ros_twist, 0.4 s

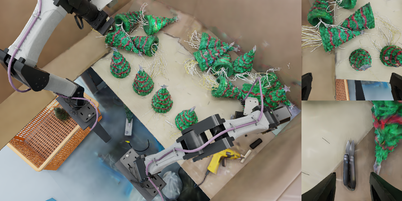R 440 -354 78, 27 23 -94, 59 -81 -3, 39. L 270 258 312, 46 1 -89, 0 -100 -2, 90. Camera -13 -274 989, 25 26 -93, 71 -70 0

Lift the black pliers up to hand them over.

right_twist: {linear: {x: 0.001, y: -0.001, z: 0.001}, angular: {x: -0.01, y: 0.00, z: 0.01}}
right_gripper: {position: 0.038}
left_twist: {linear: {x: 0.000, y: 0.000, z: 0.000}, angular: {x: 0.00, y: 0.00, z: 0.00}}
left_gripper: {position: 0.090}
